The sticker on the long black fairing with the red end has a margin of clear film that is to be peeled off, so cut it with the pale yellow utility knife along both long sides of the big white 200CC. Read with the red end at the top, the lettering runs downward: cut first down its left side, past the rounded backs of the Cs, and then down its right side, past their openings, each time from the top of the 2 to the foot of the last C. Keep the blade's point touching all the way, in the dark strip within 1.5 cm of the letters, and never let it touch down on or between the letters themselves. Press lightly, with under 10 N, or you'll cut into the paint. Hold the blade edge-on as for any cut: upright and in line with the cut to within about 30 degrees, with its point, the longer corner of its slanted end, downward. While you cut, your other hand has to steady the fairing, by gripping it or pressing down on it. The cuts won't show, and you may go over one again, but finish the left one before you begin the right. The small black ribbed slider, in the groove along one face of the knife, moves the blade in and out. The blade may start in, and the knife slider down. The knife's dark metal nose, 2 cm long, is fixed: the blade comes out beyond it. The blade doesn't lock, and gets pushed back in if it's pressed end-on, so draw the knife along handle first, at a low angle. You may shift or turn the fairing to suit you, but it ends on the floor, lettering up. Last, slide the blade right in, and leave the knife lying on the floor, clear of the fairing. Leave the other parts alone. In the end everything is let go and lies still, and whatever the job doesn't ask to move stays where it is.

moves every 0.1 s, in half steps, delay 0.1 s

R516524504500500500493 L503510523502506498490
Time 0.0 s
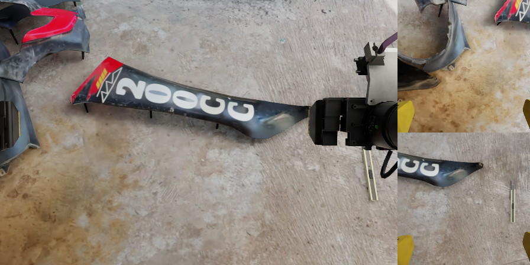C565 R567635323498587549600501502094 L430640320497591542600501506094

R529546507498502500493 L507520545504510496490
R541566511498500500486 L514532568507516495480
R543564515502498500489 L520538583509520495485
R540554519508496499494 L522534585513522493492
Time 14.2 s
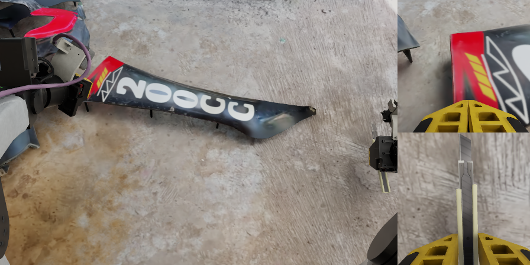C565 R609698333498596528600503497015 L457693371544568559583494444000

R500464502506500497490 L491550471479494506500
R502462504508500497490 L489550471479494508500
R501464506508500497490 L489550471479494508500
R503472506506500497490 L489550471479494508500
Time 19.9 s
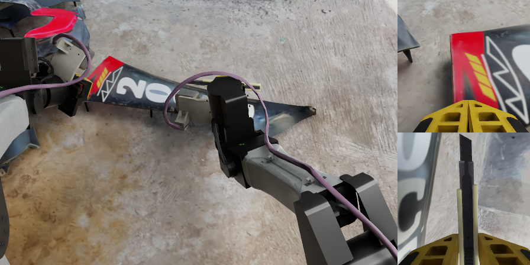C565 R526686367502549587486414549015 L457693371544568559583494444000

R440450481536488482490 L489550471479494508500
R439452475536488482490 L489550471479494508500
R441452471536490484490 L491550471479494508500
R443452467536490486490 L491550471479494508500
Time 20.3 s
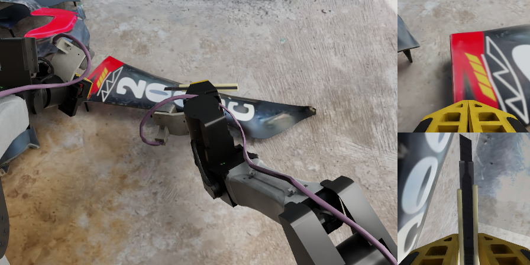C565 R513682361494537593472410534015 L457693371544568559583494444000

R439458469534492486490 L489550471479494508500
R437464470534494488490 L491550471479494506500
R460470483527500491490 L491550471479494506500
R464480498521504494490 L489550471479494508500
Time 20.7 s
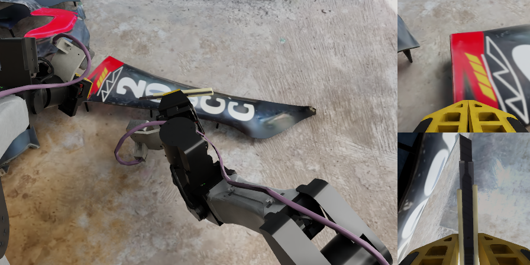C565 R501680356487528595464409521015 L457693371544568559583494444000

R464486512514508498490 L489550471479494508500
R457492521512510497490 L489550471479494508500
R451488522512508501490 L489550471479494508500
R463484520510508501490 L491550471479494508500
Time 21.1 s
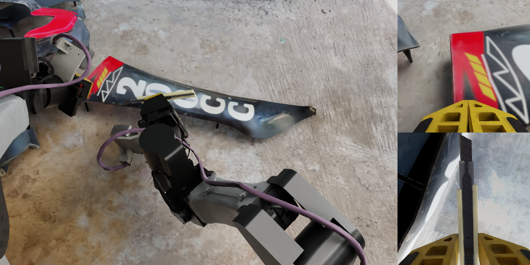C565 R493683357487526596459410518015 L457693371544568559583494444000

R484482516510510503490 L489550471479494508500
R488482515510510503490 L489550471479494508500
R489488511508508501490 L491550471479494508500
R485490510506508501490 L491550471479494508500
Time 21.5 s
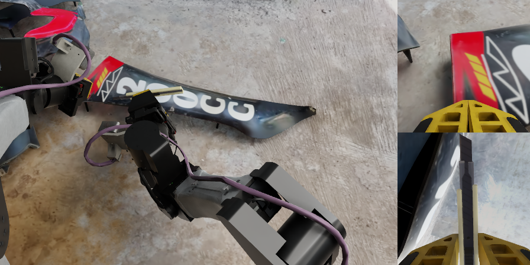C565 R488684359488524596459410518015 L457693371544568559583494444000

R487490511506506501490 L491550471479494508500
R489488511506508501490 L491550471479494506500
R491492511506508501490 L491550471479494506500
R489494509504508500490 L491550471479494508500
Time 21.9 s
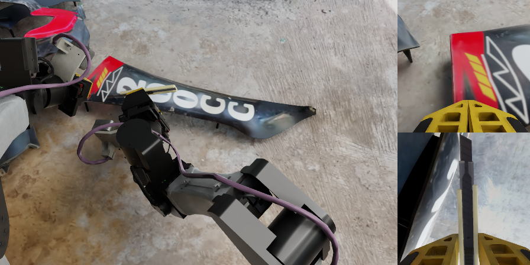C565 R486684360488524596459410517015 L457693371544568559583494444000

R493492507504506500490 L489550471479494508500
R497490506504506500490 L489550471479494508500
R502488504506506501490 L491550471479494508500
R504488504506508501490 L489550471479494508500
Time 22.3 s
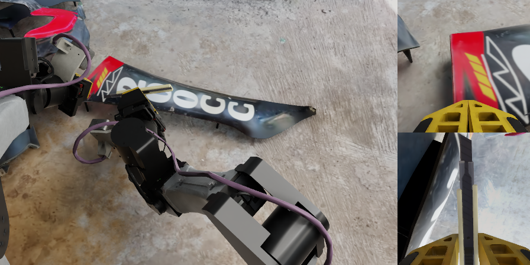C565 R484685361488525596459411517015 L457693371544568559583494444000

R504488504506508503490 L491550471479494508500
R504488504506506503490 L491550471479494506500
R504488502506506503490 L491550471479494506500
R504488502504504502490 L491550471479494508500
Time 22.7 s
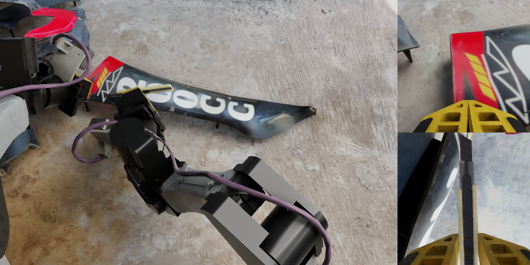C565 R484685361490524597459411518015 L457693371544568559583494444000

R502490502 L489550471479494508500
R500490502 L489550471479494508500
R498492502 L489548471479494508500
R498496500 L491550471479494508500
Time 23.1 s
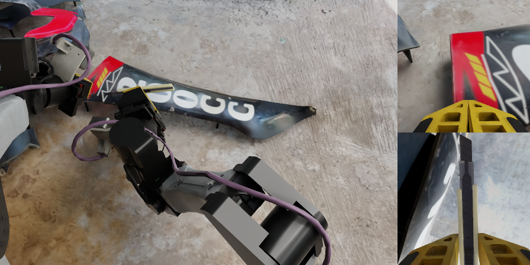C565 R485684361491523597459410517015 L457693371544568559583494444000

R498496500 L489550471479494508500
L491550471479494508500
L491550471479494506500
L491550471479494506500
R500502498 L491550471479494508500
R502504498500496500490 L489550471479494508500
R504504498 L489550471479494508500
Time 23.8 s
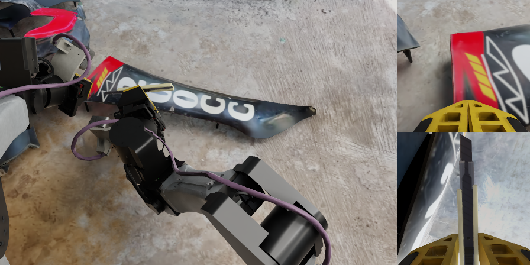C565 R485684361491522597460410517015 L457693371544568559583494444000

R506508497 L489550471479494508500
R508512497 L491550471479494508500
R511514495 L491550471479494508500
R513516495 L491550471479494508500
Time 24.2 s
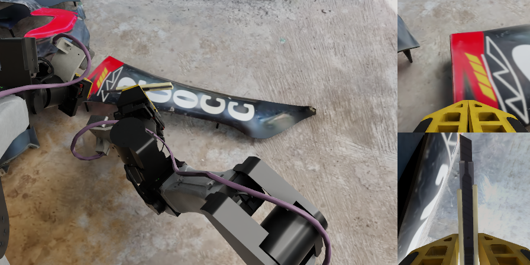C565 R484683361489521597461409515015 L457693371544568559583494444000

R513516495 L491550471479494506500
R513516495 L491550471479494506500
R513514495 L491550471479494508500
R515514496 L489550471479494508500
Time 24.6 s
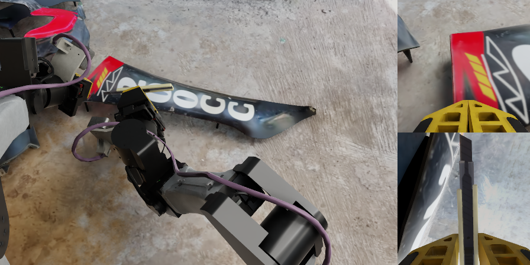C565 R484683361489521597461409515015 L457693371544568559583494444000

R517514496 L489550471479494508500
R516514498 L491550471479494508500
R518512498 L489550471479494508500
R516512498 L489550471479494508500
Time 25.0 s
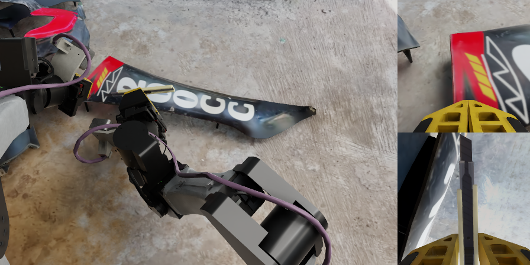C565 R485684360489521597460409515015 L457693371544568559583494444000

R516512498 L491550471479494506500
R516510498 L491550471479494506500
R517510496 L489550471479494508500
R516510498 L489550471479494508500
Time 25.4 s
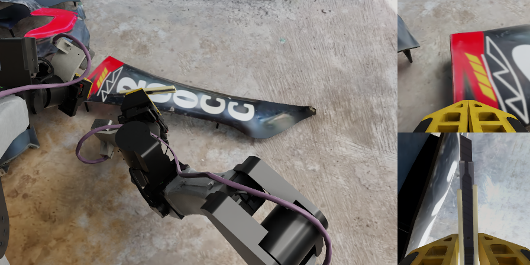C565 R486685360489521597460409515015 L457693371544568559583494444000

R514508498 L491550471479494508500
R512506497 L489550471479494508500
R512506497 L489550471479494508500
R512506497 L489550471479494508500
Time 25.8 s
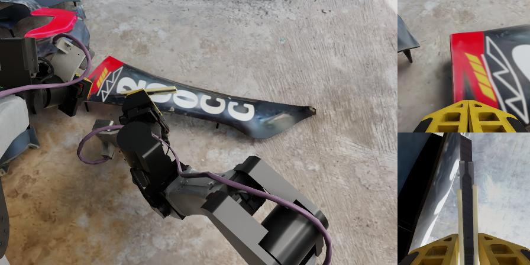C565 R486685360489521597461409515015 L457693371544568559583494444000

R510506497 L489550471479494508500
R510504497 L489550471479494508500
R508504499 L491550471479494508500
R506504499 L491550471479494508500
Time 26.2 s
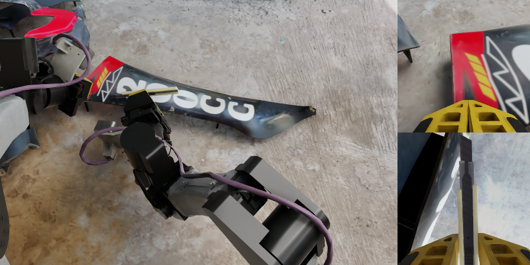C565 R487685360488521597461409515015 L457693371544568559583494444000

R504504500 L489550471479494508500
R502504498 L491550471479494506500
R502504500 L491550471479494506500
R502506500 L491550471479494508500
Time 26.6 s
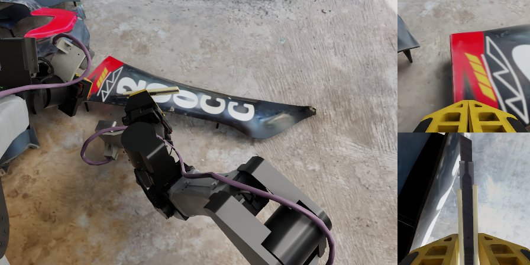C565 R487685360488522597460410515015 L457693371544568559583494444000

R502506500 L489550471479494508500
R502504500 L489550471479494508500
R502506500 L491550471479494508500
R502504500 L489550471479494508500
R502504500 L489550471479494508500
R502504500 L491550471479494506500
R500504500 L491550471479494506500
R502504500 L489550471479494508500
R502504500 L489550471479494508500
R502504500 L489550471479494508500
R502504500 L489550471479494508500
L489550471479494508500
L489550471479494508500
L489550471479494508500
L489550471479494508500
L489550471479494508500
R504504500 L489550471479494508500
R506504501 L489550471479494508500
R508504501 L489552471479494508500
R510504501 L489552471479494508500
R512504499 L489552471479494508500
R514504500 L489552471479494508500
R514504500 L490554469479494508500
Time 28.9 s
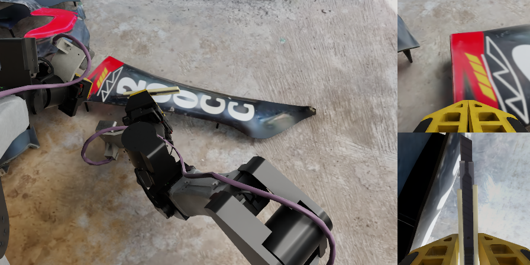C565 R488685360488522597460410515015 L457693371544568559583494444000

R514504500 L490554469479494506500
R514504500 L490554469479494506500
R514504498 L490554469477494507500
R514504498 L490556469477494507500
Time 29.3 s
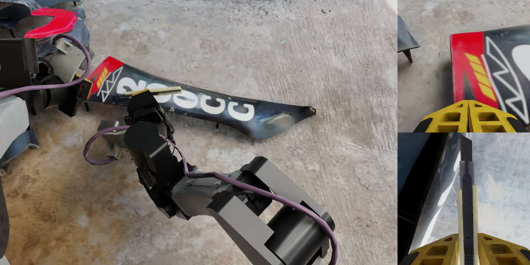C565 R489685360488522597460410516015 L457693371544567559583494444000

R514504498 L490556469477494507500
R514504498 L490556469477494507500
R514504498 L490558469477494507500
R512504497 L490558469477494507500
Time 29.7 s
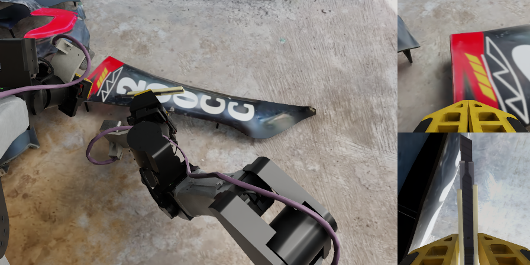C565 R490685360488522597461409516015 L457693371544567559583494444000

R512504497 L490558469477494507500
R512504497500502500490 L490558469477494507500
R512504497 L490558469477494507500
R512504497 L490558469477494507500
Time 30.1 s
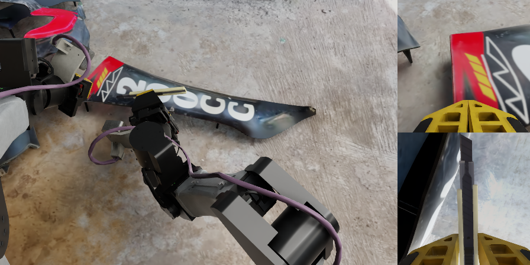C565 R491685360488522597461409516015 L457693371544567559583494444000

R514504498 L490558469477494507500
R514504498 L490558469477494507500
R514504498 L490558469477494507500
R512504497 L490558469477494507500
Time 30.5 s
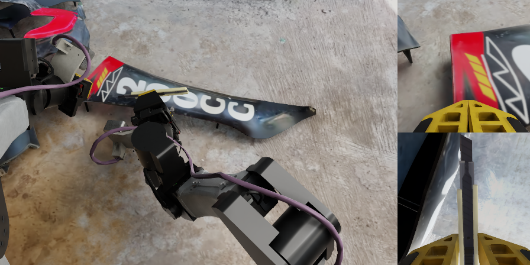C565 R492685360489522597461409516015 L457693371544567559583494444000

R513504495 L490558469477494507500
R513504495 L490558469477494507500
R513504495 L490558469477494507500
R512504497 L490558469477494507500
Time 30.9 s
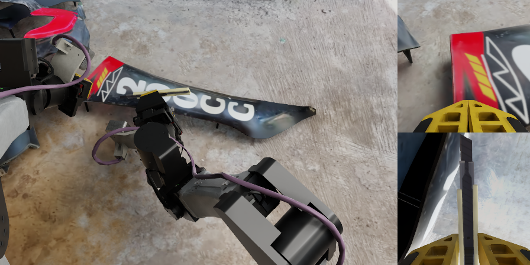C565 R493685360489522597461409516015 L457693371544567559583494444000

R512504497502500500490 L490558469477494507500
R512504497 L490558469477494507500
R513504495 L490558469477494507500
R510504497 L490558469477494507500
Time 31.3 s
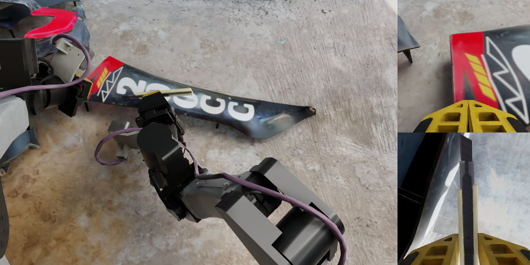C565 R494685360489521597462409516015 L457693371544567559583494444000

R511504495 L490558469477494507500
R512504497 L490558469477494507500
R513504495 L490558469477494507500
R512504497 L490558469477494507500
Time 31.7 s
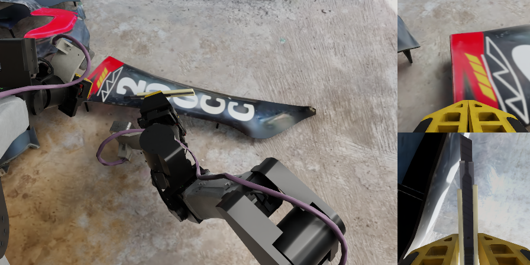C565 R495685360489521597462409515015 L457693371544567559583494444000

R510504497 L490558469477494507500
R511504495 L490558469477494507500
R513504495 L490558469477494507500
R513504495 L490558469477494507500
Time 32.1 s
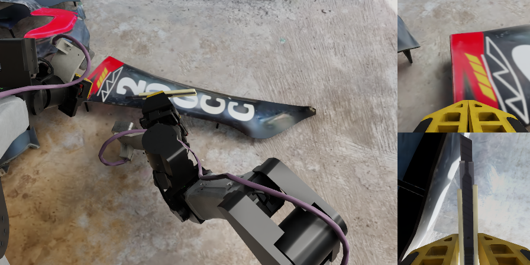C565 R496685359489521597462409515015 L457693371544567559583494444000

R511504495 L490558469477494507500
R510504497 L490558469477494507500
R511504495 L490558469477494507500
R511504495 L490558469477494507500
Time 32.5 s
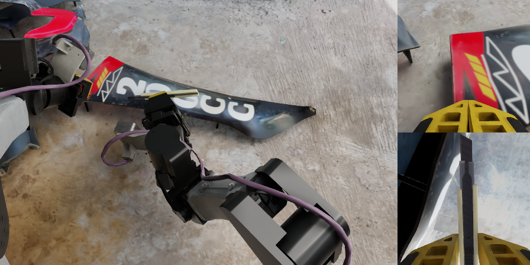C565 R497685359489521597462409515015 L457693371544567559583494444000

R511504495 L490558469477494507500
R509504495 L490558469477494507500
R509504495 L490558469477494507500
R508504497 L490558469477494507500
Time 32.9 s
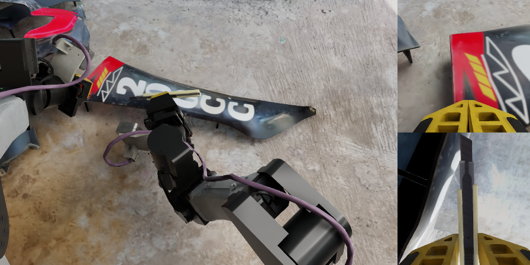C565 R498685359489521597462409515015 L457693371544567559583494444000

R508504497 L490558469477494507500
R506504497 L490558469477494507500
R506504497 L490558469477494507500
R504504496 L490558469477494507500
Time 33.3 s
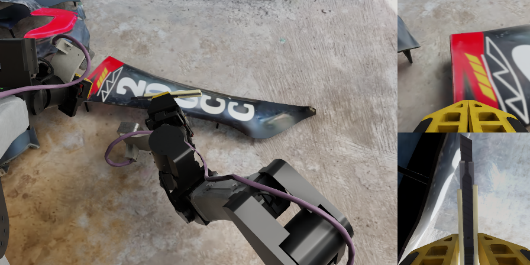C565 R498685359489521597462409515015 L457693371544567559583494444000

R504504496 L490558469477494507500
R504504496 L490558469477494507500
R502504498 L490558469477494507500
R500504498 L490558469477494507500
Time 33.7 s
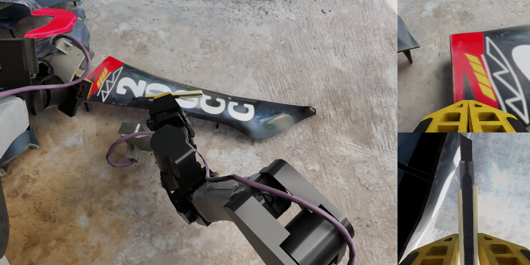C565 R499685359489521597462409515015 L457693371544567559583494444000

L490558469477494507500
R498504498 L490558469477494507500
L490558469477494507500
R498504500 L490558467477494507500
L490558469477494507500
L490558469477494507500
L490558469477494507500
L490558469477494507500
L490558469477494507500
L490558469477494507500
L490558469477494507500
L490558469477494507500
L490558469477494507500
L492558467477494507500
L490558469477494507500
L492558469477494507500
L492558467477494507500
R500504498 L490558467477494507500
R502504498 L492558469477494507500
R504504498500500502490 L492558469477494507500
R506504497 L490558469477494507500
R508504497 L492558469477494507500
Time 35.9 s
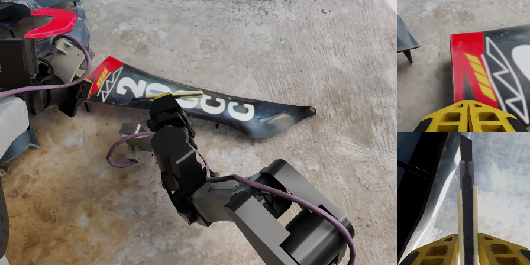C565 R499685359489520597462409515015 L457693371544567559583494444000

R508504497 L492558469477494507500
R508504497 L492558467477494507500
R511502495 L490558469477494507500
R511502495 L492558467477494507500
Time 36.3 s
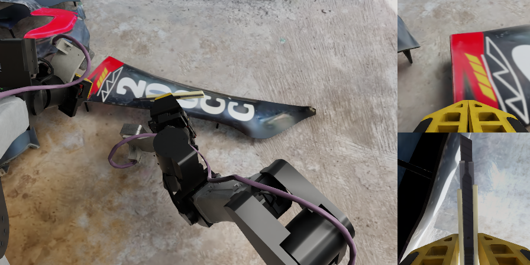C565 R499685358488520597462408514015 L457693371544567559583494444000

R513502495 L492558467477494507500
R513502495 L492558467477494507500
R515502496500500500490 L492558469477494507500
R515502496 L492558469477494507500
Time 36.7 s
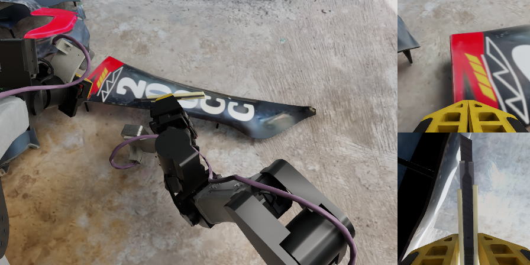C565 R500686358488520597463408514015 L457693371544567559583494444000

R515502496 L492558469477494507500
R515500496 L492558469477494507500
R517500496 L492558467477494507500
R517500496 L490558467477494507500
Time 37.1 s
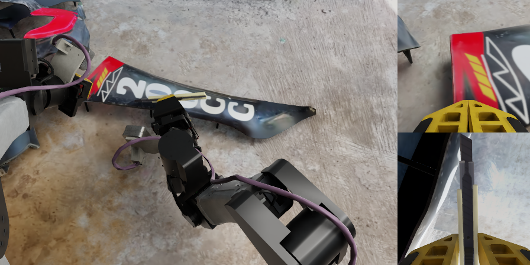C565 R500686358487519597464408513015 L457693371544567559583494444000

R517500496 L492558467477494507500
R519500496 L492558469477494507500
R519500496498504498490 L492558469477494507500
R519500496 L490558467477494507500
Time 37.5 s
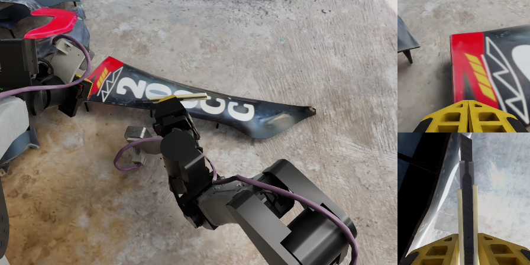C565 R501686358486519597464408513015 L457693371544567559583495444000

R519500496 L490558467477494507500
R521500496 L492558467477494507500
R521500496 L492558467477494507500
R521500496 L490558467477494507500
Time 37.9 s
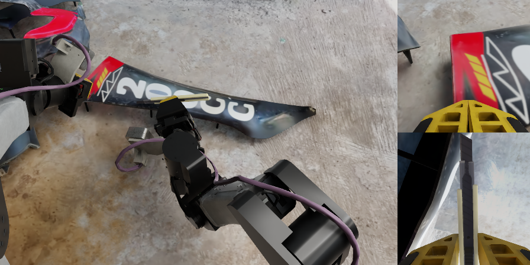C565 R502686357486519597464408513015 L457693371544567559583495444000

R523500497 L490558467477494507500
R522500499 L492558467477494507500
R522498499500506500490 L492558467477494507500
R522498499 L490558467477494507500
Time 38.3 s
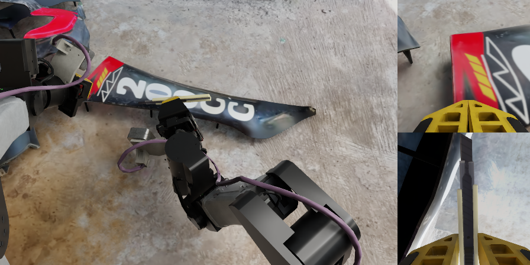C565 R502686357486519597464408513015 L457693371544567559583495444000

R522498499500506498490 L490558467477494507500
R522498499500506498490 L492558467475494507500
R524498499498506498490 L492558467475494507500
R524498499498506498490 L492558467477494507500
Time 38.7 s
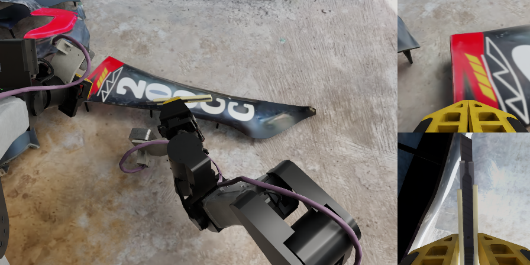C565 R503686357485519597464407512015 L457693371544567559583495444000

R524498499498506498490 L490558467477494507500
R524498499500506498490 L490558469475494507500
R524498499500506498490 L492558467475494507500
R524498499500508498490 L492558467475494507500
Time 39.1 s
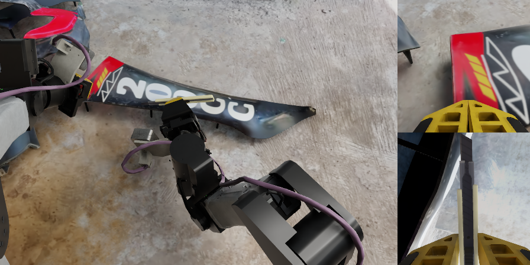C565 R504686357485519597465407512015 L457693371544567559583495444000

R524498499498508498490 L492558467475494507500
R524498499498508498490 L490558467475494507500
R527498497498508498490 L492558467475494507500
R524498499500508498490 L492558467477494507500
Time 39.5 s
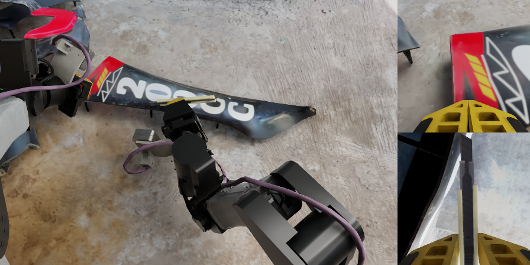C565 R505686357485519597465407512015 L457693371544567559583495444000

R524498499500508498490 L490558467475494507500
R524498499500506498490 L492558467475494507500
R526498499500506498490 L492558467475494507500
R524498499500506498490 L490558467475494507500
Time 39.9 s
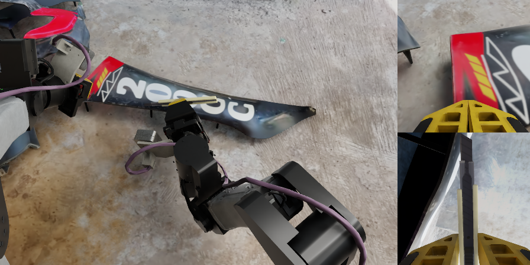C565 R506686356485518597465407512015 L457693371544567559583495444000

R524498499498508498490 L492558467475494507500
R524498499498508498490 L492558467475494507500
R524498499498508498490 L490558467475494507500
R522498501498508498490 L492558467475494507500
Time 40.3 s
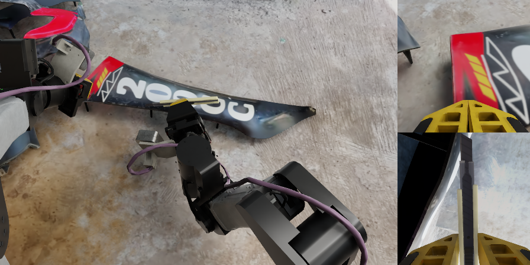C565 R506686356485518597465407512015 L457693371544567559583495444000

R520496500498508498490 L490558467475494507500
R520498500498508498490 L490558467475494507500
R520496500500508498490 L492558467475494507500
R518498500500506498490 L492558467475494507500
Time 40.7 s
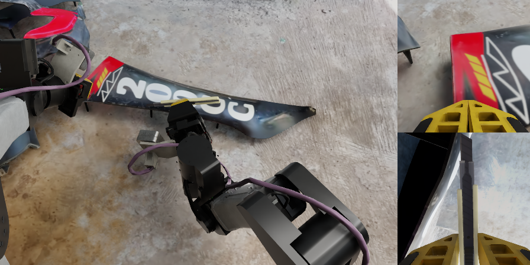C565 R507686356485519597465407513015 L457693371544567559583495444000

R516498502500506498490 L490558467475494507500
R512498501 L490558467475494507500
R508500501 L490558467475494507500
R506500501 L492558467475494507500
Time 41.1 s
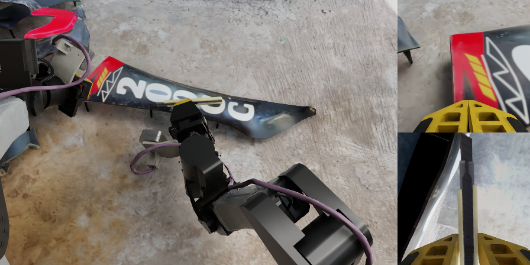C565 R508686356487519597465407513015 L457693371544567559583495444000

R506500501 L492558467475494507500
R506500501 L490558467475494507500
R504500500 L490558469475494507500
R504500500 L492558467475494507500
L492558467475494507500
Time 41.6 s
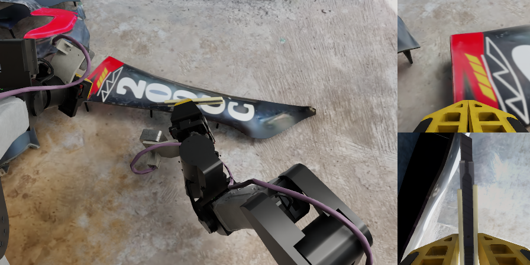C565 R508686356487519597465407513015 L457693371544567559583495444000

L490558467475494507500
L490558467475494507500
L490558467475494507500
L492558469475494507500
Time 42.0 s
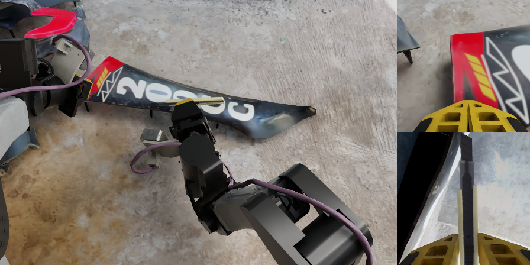C565 R509686356488519598465407514015 L457693371544567559583495444000

L492558467475494507500
L492558467475494507500
R500500500 L490558467475494507500
R502500498 L490558467475494507500
L490558467475494507500
R504500498 L492558467475494507500
R504500498 L492558467475494507500
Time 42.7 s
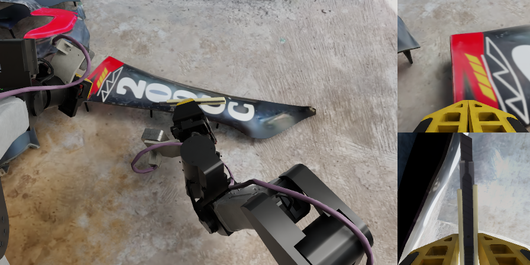C565 R510686356489519598464408514015 L457693371544567559583495444000

R504500498 L492558467475494507500
R502500498 L490558467475494507500
R500502498 L490558467475494507500
R498502498 L492558467475494507500
